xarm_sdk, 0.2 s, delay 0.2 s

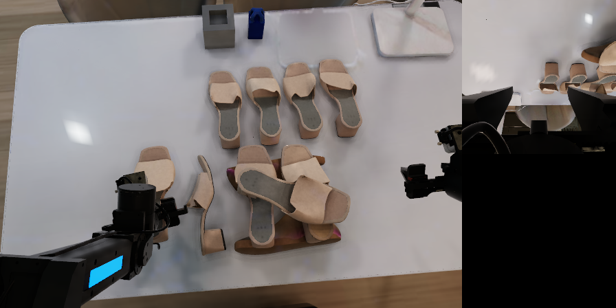R 361 -352 207, 53 0 -85, 1 100 1, 75. L 366 210 82, 42 4 -91, -11 99 0, 54. Camera 233 45 804, 32 -4 -95, -11 -99 0
right.set_servo_cartesian([361.2, -351.5, 207.0, 179.4, 32.0, 179.2])
right.set_gripper_position(765)
left.set_servo_cartesian([365.7, 210.5, 81.9, -179.8, 24.8, -173.6])
left.set_gripper_position(551)

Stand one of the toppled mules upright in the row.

right.set_servo_cartesian([361.4, -351.5, 206.9, 179.6, 32.0, 179.2])
right.set_gripper_position(773)
left.set_servo_cartesian([380.3, 205.6, 82.5, -179.7, 25.2, -173.5])
left.set_gripper_position(146)
